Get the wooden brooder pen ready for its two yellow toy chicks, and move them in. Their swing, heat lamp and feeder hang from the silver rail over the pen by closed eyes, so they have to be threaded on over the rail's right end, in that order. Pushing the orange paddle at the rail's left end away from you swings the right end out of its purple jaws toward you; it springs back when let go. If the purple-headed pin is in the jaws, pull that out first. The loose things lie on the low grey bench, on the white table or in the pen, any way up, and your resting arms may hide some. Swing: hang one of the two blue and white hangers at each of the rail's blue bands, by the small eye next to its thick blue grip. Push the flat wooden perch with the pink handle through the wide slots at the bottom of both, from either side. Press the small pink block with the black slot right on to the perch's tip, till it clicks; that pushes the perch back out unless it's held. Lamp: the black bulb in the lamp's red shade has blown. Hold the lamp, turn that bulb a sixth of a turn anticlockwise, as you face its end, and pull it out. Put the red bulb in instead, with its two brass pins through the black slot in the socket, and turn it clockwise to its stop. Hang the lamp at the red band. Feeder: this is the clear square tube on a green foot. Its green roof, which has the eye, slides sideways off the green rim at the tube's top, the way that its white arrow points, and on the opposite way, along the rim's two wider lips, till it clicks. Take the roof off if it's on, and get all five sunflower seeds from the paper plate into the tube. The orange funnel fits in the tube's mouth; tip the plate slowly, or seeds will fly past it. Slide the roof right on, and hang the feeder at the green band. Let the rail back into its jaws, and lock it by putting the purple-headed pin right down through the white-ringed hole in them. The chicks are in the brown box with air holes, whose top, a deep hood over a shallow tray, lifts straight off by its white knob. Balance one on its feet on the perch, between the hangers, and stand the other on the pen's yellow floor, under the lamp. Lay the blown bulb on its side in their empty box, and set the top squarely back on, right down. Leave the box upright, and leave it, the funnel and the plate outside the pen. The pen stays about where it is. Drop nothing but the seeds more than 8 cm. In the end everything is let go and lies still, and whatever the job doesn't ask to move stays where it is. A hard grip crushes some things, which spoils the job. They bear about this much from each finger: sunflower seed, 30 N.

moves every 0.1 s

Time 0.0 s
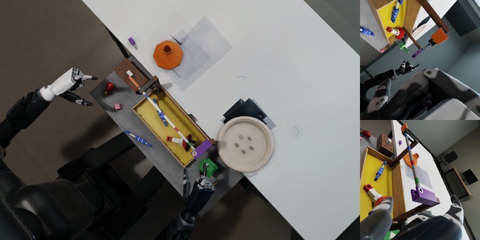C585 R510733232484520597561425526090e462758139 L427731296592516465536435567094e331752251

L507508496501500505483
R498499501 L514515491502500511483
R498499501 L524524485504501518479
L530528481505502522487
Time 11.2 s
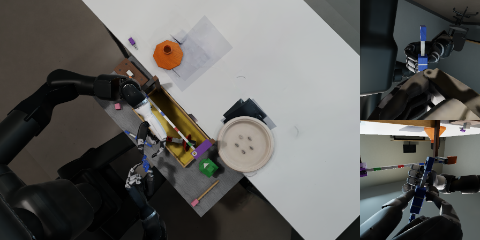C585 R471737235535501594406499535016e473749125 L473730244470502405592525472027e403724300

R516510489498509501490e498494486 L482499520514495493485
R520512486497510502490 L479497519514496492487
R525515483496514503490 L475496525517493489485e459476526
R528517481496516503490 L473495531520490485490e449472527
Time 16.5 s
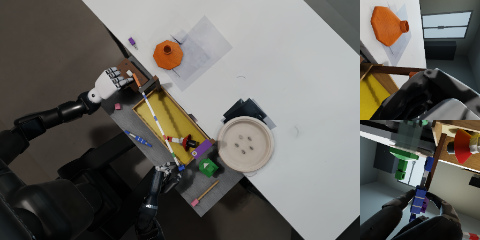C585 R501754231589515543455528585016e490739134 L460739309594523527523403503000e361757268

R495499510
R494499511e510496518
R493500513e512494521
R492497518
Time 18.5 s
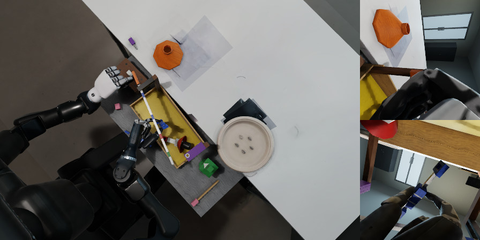C585 R482755271590515541456529585016e485739183 L460739310593523528523403503000e361757268

R481497529
R481497529
R480497529
R480497529e485492528
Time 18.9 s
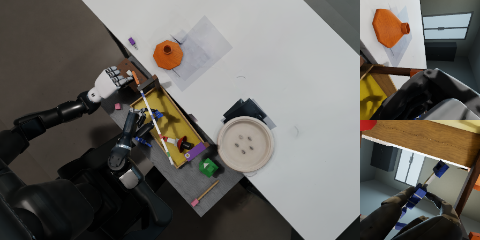C585 R477755281590515541456529585016e480738192 L460739310593523528523403503000e361757268

R480497529e485491528
R481495529
R483495525
R484497520
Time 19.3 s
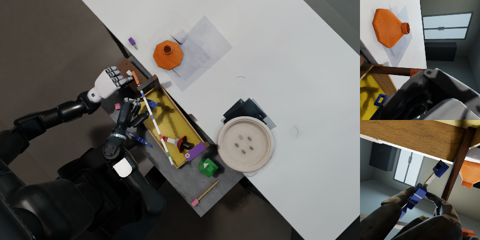C585 R472755290590515542456529585016e475736200 L460739310593523528523403503000e361757268

R489497512
R493498506
R496499503
R497500502
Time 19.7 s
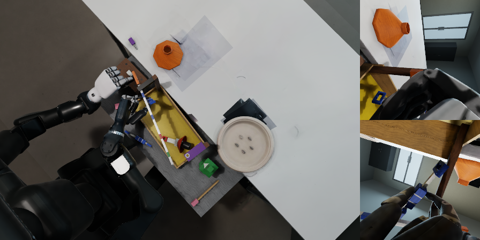C585 R471754292590515542456529585016e473736202 L460739310593523528523403503000e361757268

R497500502
R497499502
R498499501
hold
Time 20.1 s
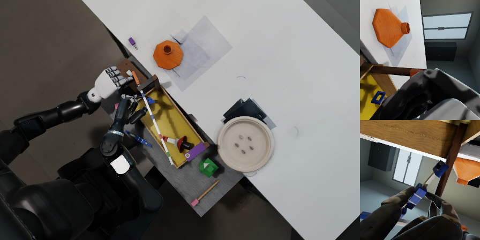C585 R470754292589515542455528585016e473736202 L460739310593523528523403503000e361757268

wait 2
R504503491500499500490
R509505482499498499490
R516507475497498499490
R520509471496499498490
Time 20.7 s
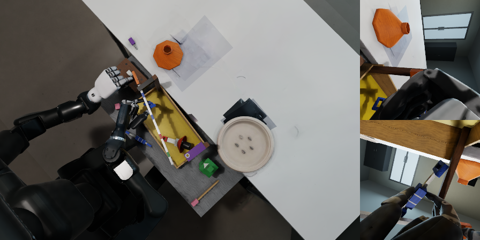C585 R472754287587515546451529583016e478736198 L460739310593523528523403503000e361757268

R520508471496499498490
R520508470496499498490
R520508470496499498490e527493476
R520510469496498498490e527491476
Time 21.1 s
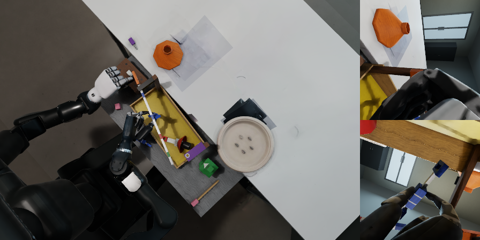C585 R476758277585517549448533579016e486735189 L460739310593523528523403503000e361757268

R524507465496498497490
R528505461496498497490
R531509452495497497490
R533511446495496497490
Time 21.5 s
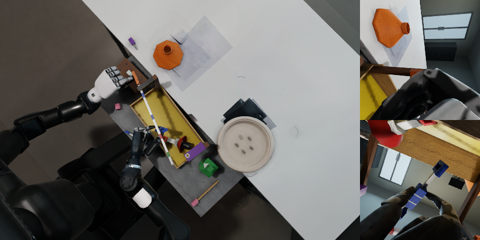C585 R483760263582517554444538573016e496731176 L460739310593523528523403503000e361757268

R533511449495498497490
R531510454495499497490
R527508459495498497490
R524508460495498498490
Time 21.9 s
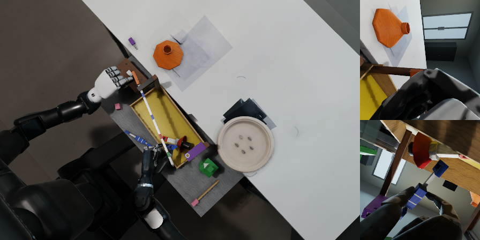C585 R491763247580519557441544568016e503726160 L460739310593523528523403503000e361757268

R523500459496501494490
R521494457497504490490
R510484464499507487490
R501478472500510485490
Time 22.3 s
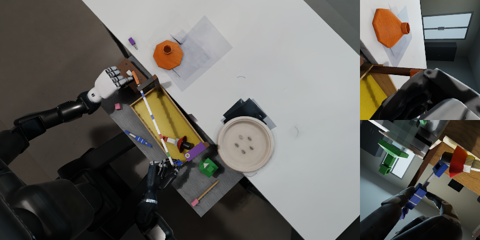C585 R497759233586508551453554570016e506723151 L460739310593523528523403503000e361757268

R493480483501507489490
R490486490501504493490
R495492495501502496490
R497498498e501499505
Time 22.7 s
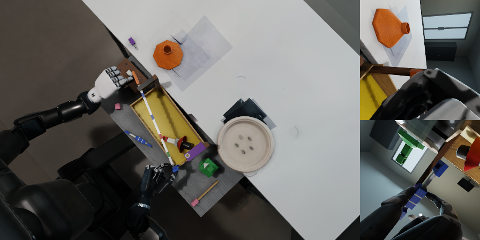C585 R495754230589500547462557573016e504725151 L460739310593523528523403503000e361757268

Re501498504
R501497501
R501497501
R501498500
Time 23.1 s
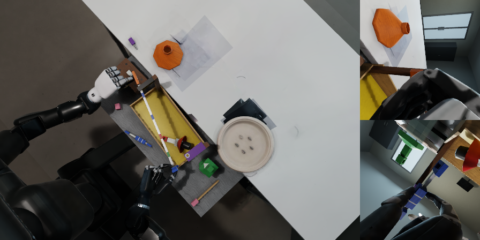C585 R494754229588500547462557573016e505725152 L460739310593523528523403503000e361757268

hold
hold
R500500504
R500500508
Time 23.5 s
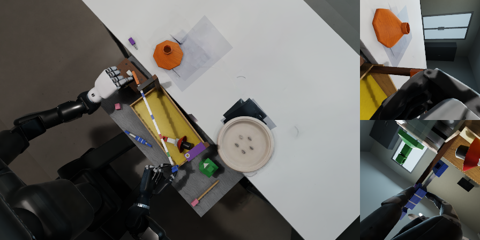C585 R494754230588499547462556573016e505725152 L460739310593523528523403503000e361757268

R499500509
R498500508
R497500507
R497500507e500499513
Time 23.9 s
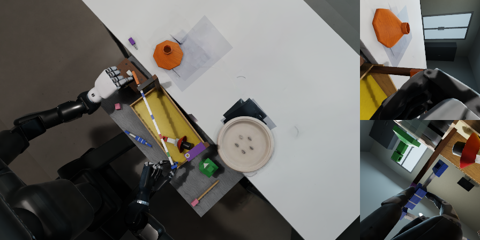C585 R494754233589499546462556573016e504725155 L460740310593523528523403503000e361757268

R497500507e500498514
R496499509
R497499506
R499500503
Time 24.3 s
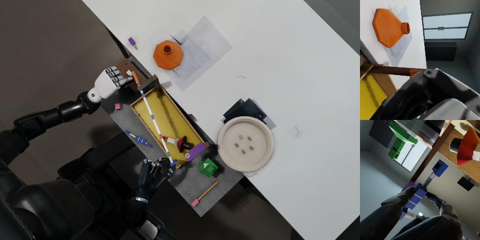C585 R493754235588499547462556573016e504725159 L460740310593523528523403503000e361757268

hold
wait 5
R497501504500498500490
R495502509500495499490
R493501515499494499490
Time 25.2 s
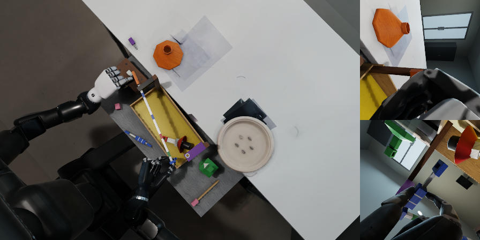C585 R492754237587498549460557572016e504725160 L460740310593523528523403503000e361757268

R492502518498496500490
R489502523498497500490
R486501526499497499490
R484502527499497499490e494498533
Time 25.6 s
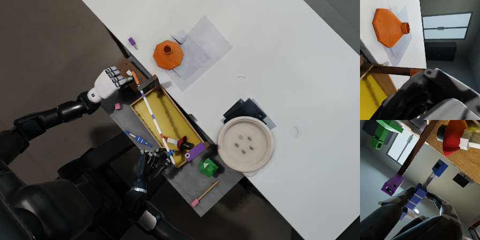C585 R490754245586498551459558571016e503725168 L460739310593523528523403503000e361757267

R484501527498497500490e493496535
R483501529498497500490
R483500529499497500490
R483500528499497499490
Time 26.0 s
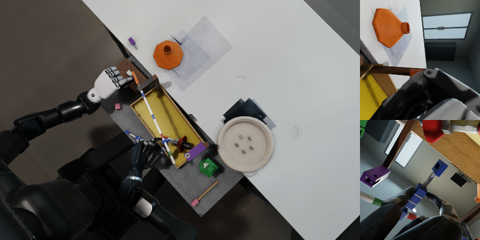C585 R485754255585498552458559569016e501724179 L460740309593523528523403503000e360757267

R484502528498497499490e490493532
R484502528498497500490e490490533
R483500529498497500490
R482500528498497499490
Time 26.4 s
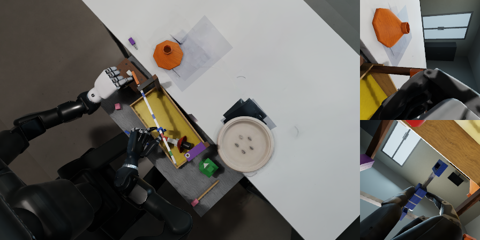C585 R481754265584499554458561567016e497721190 L460739309593523528523403503000e360757267

R483500527498497499490
R484501527498497500490e487489528
R484502527498497500490e487487529
R484500528499497499490
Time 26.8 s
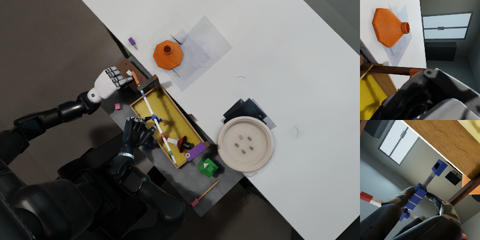C585 R477753275583499555457562566016e492718199 L460739309593523528523403503000e361757267

R483500528499497499490
R483501527498497500490
R483502526498497500490e483488525
R480502527498496500490e481487526
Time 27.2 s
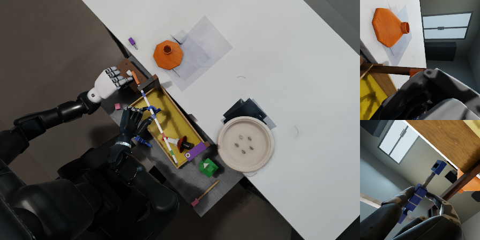C585 R475753284584498555458563566016e487716207 L460739309593523528523403503000e361757267

R476501530498495500490
R474502526498494501490
R473503522498493502490
R476504513498493502490e488494513
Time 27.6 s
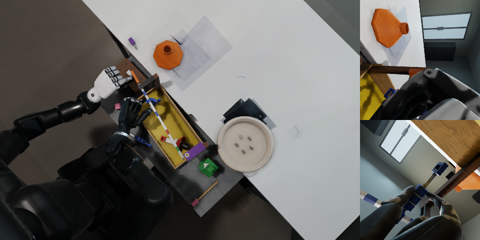C585 R474753291584497554460564566016e483714212 L459739310593522528522403503000e361757267

R475505508498493502490e491495510
R477504506498493501490
R477504505498493502490 L501501498
R477505505498493502490 L501501498
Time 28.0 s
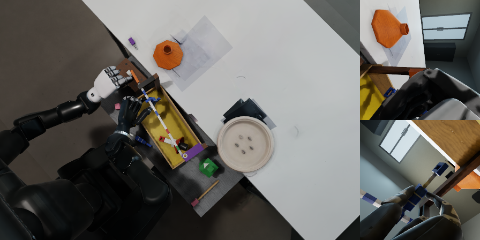C585 R474753292584497554460564566016e482712213 L459739310593522528522403503000e360757267

R477505505498493502490 L502501498
R477505505498493502490 L502501498
R477505505498493502490 L501501498
R477506505498493502490 L501501498
R477505505498493502490 L501502499
R477506504498494503490 L502502498
R477506505498493503490 L501501498
R477505505498493502490 L501501498
R500500500500500500490 L502501498
L502501498
R498501500 L501501498
R497501500 L501501498
R497501500 L502501498
R498501500 L502502499
R498500501 L501501498
R498500501 L501501498
R498500500 L501501498
R497501499499495500490 L496501497
R497502498498491501490 L490501496
R497502498498490501490 L486504496
R498501498499490501490 L485502497e489503487
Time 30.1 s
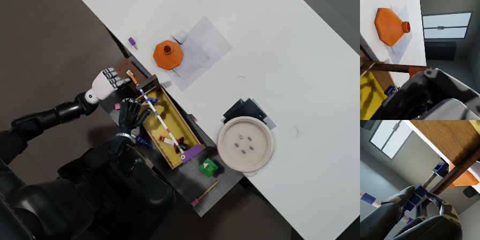C585 R473753292579500562453565560016e485710211 L457739308594523527523403503000e358757266

R498501497499490501490 L484501498e489503485
R498501497498490501490 L482502500499497500500
R498501497498491501490e510489496 L482503499
R498501497498492501490 L482503499
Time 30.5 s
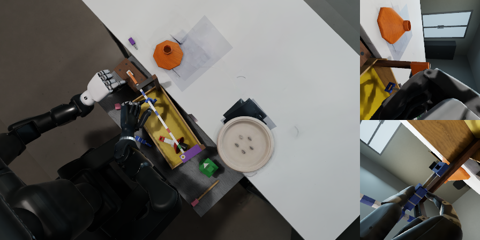C585 R472754291570502571445565553016e489707209 L453739306594523526522403504000e355758263

R499501498499495500490 L486502502
L491501503
L494500503
L495500503
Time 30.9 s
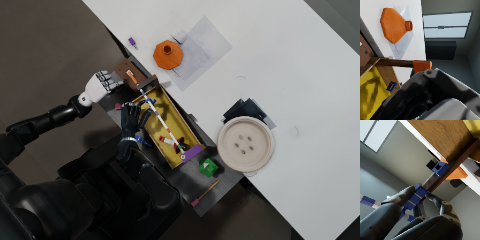C585 R472754291569503573444565551016e490706209 L452739306594523527523403504000e354758262

L494501503
L495500503
L497500502
hold
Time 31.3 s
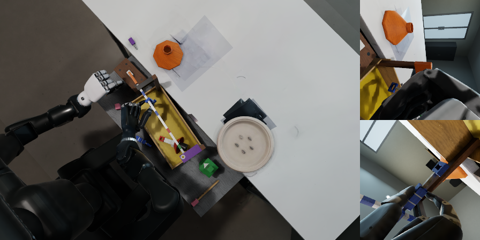C585 R472754291568502573444565550016e490706209 L451739306593523528523403504000e353758261

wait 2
R497500505
R494500510
R490500513
R488501515
R487502515
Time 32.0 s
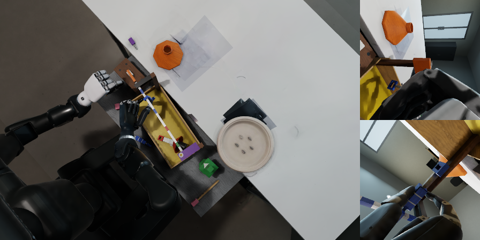C585 R470753293568502573444565551016e489706210 L451739306593523528523403504000e353758261

R488502515
R491503511
R500500500500500500490
R500500500500500500490
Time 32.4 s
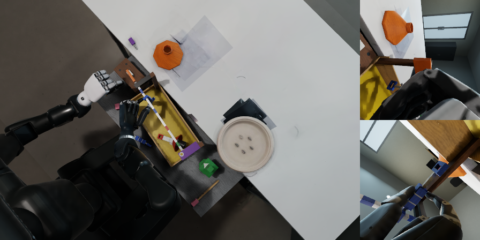C585 R470754293568502573444565551017e488706210 L451739306593523528523403504000e353758261

hold
R503498500
R503498500
R502498500
R503498500
R502498500
R502498500
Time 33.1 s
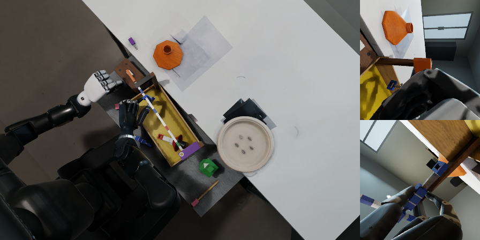C585 R470753293569502573444565551017e488707211 L451739306593523528523403504000e353758261

R502499500
hold
hold
R500500499500500500514
R499501498
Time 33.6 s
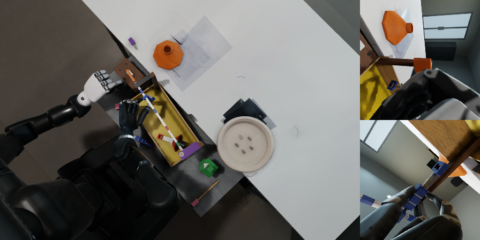C585 R470753293569502573444565552018e488707211 L451739306593523528523403504000e353758261

R498502497500500500516
R498501498500500500510
R494501494500500500512
R491501491500500499509
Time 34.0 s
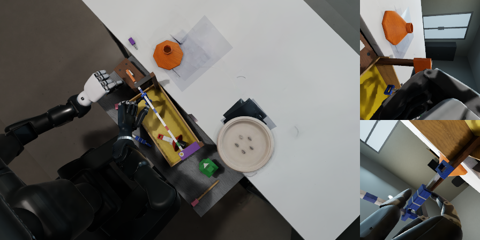C585 R469753291569501572445564553031e488707210 L451739306593523528523403504000e353758261

R483502483499500500505
R477501477
R485505473500507512500
R497509473500515523500
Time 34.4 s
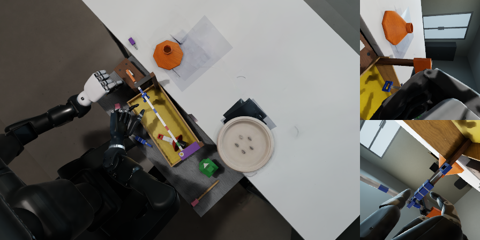C585 R463753283574507567443559557032e488710209 L451739306593523528523403504000e353758261

R505513473500519528500
R509515473500519528500
R509515475500518526496
R509515477500517524500e502530474
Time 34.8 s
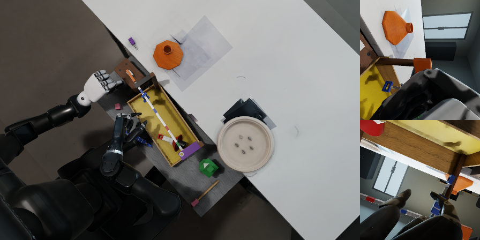C585 R466755275581535548442535573032e489719202 L451739306593523528523403504000e353758261

R508514478500516523500e500532473
R508517476499517524500
R509518474499518527500
R510516474500519528500
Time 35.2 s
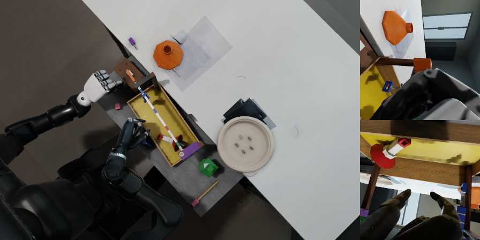C585 R469759267573562530452514586032e489729192 L451739306593523528523403504000e353758261

R512517472501519529500e491538460
R513519471501519529500e486542456
R511530466500519530500
R511531466501519530500
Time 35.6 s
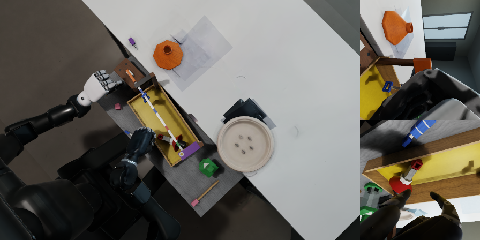C585 R474764258548586517474495597032e486741178 L451739306593523528523403504000e353758261

R515526469502519528500
R517524470502518527500e478529458
R517523471501517525500e472529462
R509529470500516525500
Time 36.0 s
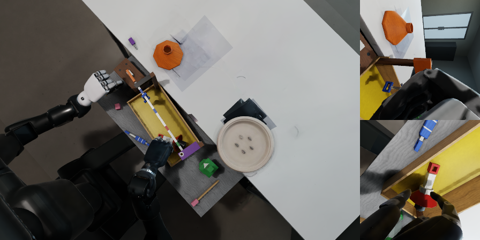C585 R482770248518597513502486599032e480750165 L451739306593523528523403504000e353758261

R505527473500514523500
R511521475501515522500
R510516481501512516500e476515485
R508512486500508510500e473515492
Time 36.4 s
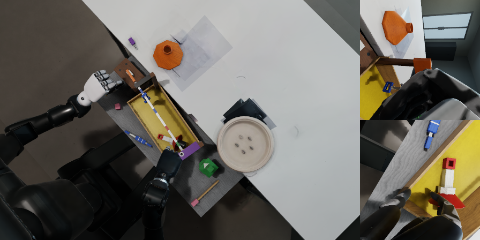C585 R487776240496599515523486596032e474754157 L451739306593523528523403504000e353758261

R495510494499503507500
R492507498499500503500
R496503500
hold
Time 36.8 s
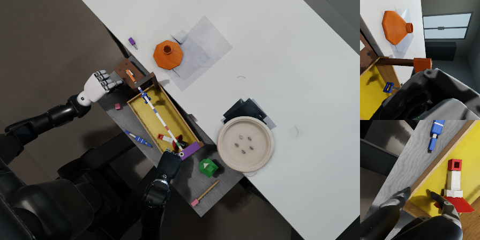C585 R486778239492599514525488596032e470756157 L451739306593523528523403504000e353758261

hold
hold
hold
hold
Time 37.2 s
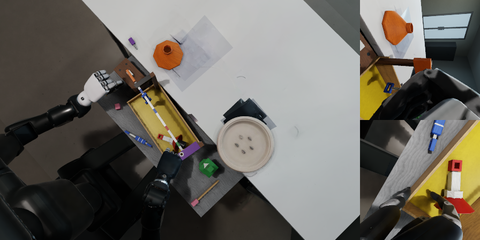C585 R485778239492599514525488596032e470756157 L451739306593523528523403504000e353758261

hold
hold
hold
hold
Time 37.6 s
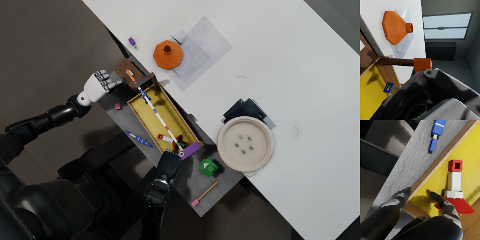C585 R485778239492599514525488596032e470756157 L451739306593523528523403504000e353758261

hold
hold
hold
hold
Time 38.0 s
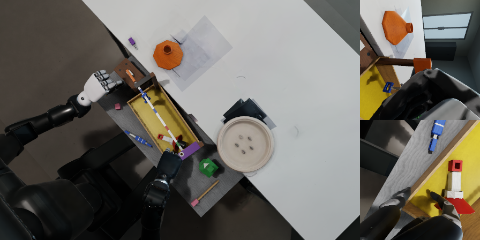C585 R485778239492599514525488596032e470756157 L451739306593523528523403504000e353758261

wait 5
R497509503
R495518505
R494518503500499501493
R496513501500499501493e484506502
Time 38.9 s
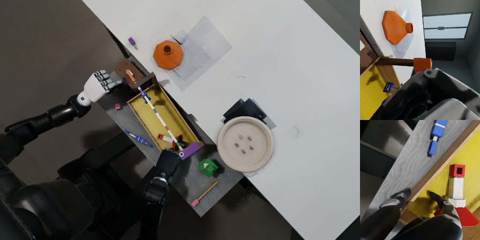C585 R484783241492599515524488596028e468757157 L451739306593523528523403504000e353758261

R498508500499500501491e485506503
R495506501500501502494
R496503501500500501490
R499502499500500500492
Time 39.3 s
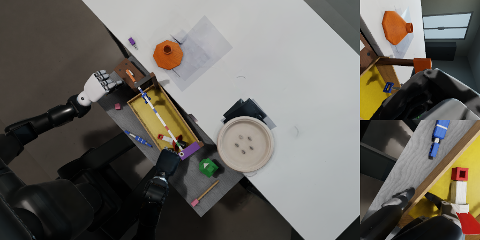C585 R483785241491598515524488596013e464759157 L451739306593523528523403504000e353758261

hold
hold
hold
hold
R502500499499500499491
